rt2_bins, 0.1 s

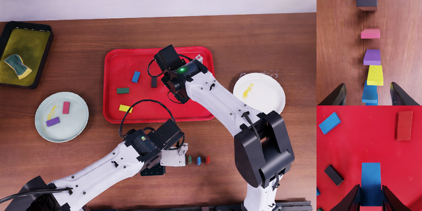R 404 -54 99, 36 -5 -93, -73 -64 -24, 19. L 172 30 76, 8 -11 -99, -100 -1 -8, 46. Camera 27 28 902, 36 -1 -93, -4 -100 0

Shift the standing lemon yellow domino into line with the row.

0 128 128 127 128 129 128 222 128 128 128 128 128 128 133
